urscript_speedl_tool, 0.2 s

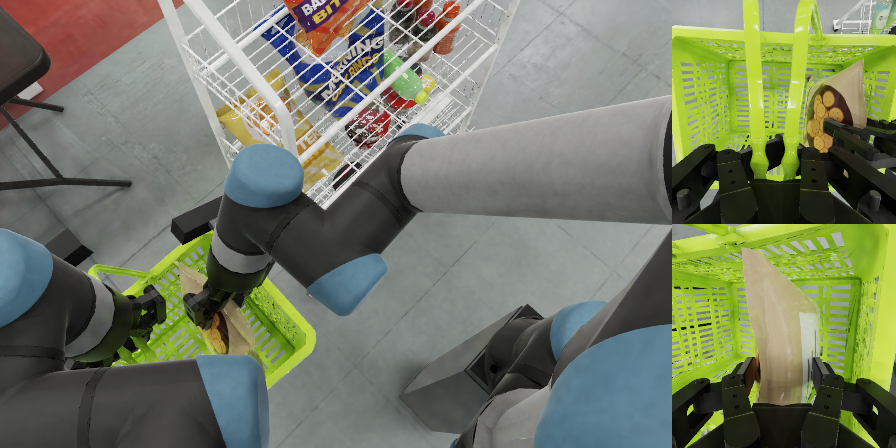R -168 717 149, -33 90 -30, 66 44 61, 51. L -244 617 90, 0 100 0, 71 0 70, 0. Camera 1652, 0 93 36, 100 1 0

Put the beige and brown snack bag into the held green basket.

speedl(in_tool([0.002, 0.001, 0.019, 0.00, 0.00, 0.00]), a=5) # right
rq_move(103) # right
speedl(in_tool([0.000, 0.000, 0.000, 0.00, 0.00, 0.00]), a=5) # left
rq_move(255) # left
